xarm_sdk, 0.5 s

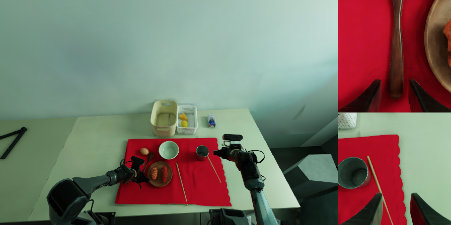R 265 -336 217, 56 -7 -83, -14 -99 0, 31. L 230 140 29, 27 -11 -96, -39 -92 -1, 32. Camera -76 -53 920, 67 0 -75, -3 -100 -3
right.set_servo_cartesian([265.3, -335.8, 216.8, -179.9, -34.2, -7.8])
right.set_gripper_position(267)
left.set_servo_cartesian([230.2, 140.5, 28.6, -179.7, -16.8, -22.9])
left.set_gripper_position(269)

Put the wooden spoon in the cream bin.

right.set_servo_cartesian([265.3, -335.8, 216.8, -179.8, -34.1, -8.0])
right.set_gripper_position(274)
left.set_servo_cartesian([232.1, 138.2, 10.8, -180.0, -17.1, -22.6])
left.set_gripper_position(258)
